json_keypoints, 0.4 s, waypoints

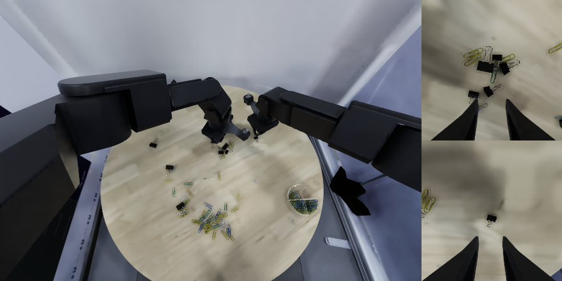R 581 -145 59, 0 0 -100, 53 -84 0, 29. L 551 8 67, 0 -2 -100, -88 48 -1, 34. Base. Camera 218 25 645, 49 1 -87, 1 -100 -1
{"right": {"points": [581.5, -145.2, 178.9, 567.8, -124.7, 58.9, 594.1, -166.3, 58.9]}, "left": {"points": [551.5, 11.1, 186.6, 527.5, 21.2, 66.4, 574.8, -4.4, 66.9]}, "base": [0.0, 0.0, 0.000]}

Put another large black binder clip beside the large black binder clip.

{"right": {"points": [581.6, -144.2, 180.1, 567.6, -123.3, 60.2, 594.3, -165.5, 60.1]}, "left": {"points": [555.6, -11.8, 175.0, 535.5, 5.4, 54.8, 578.5, -28.9, 55.3]}}
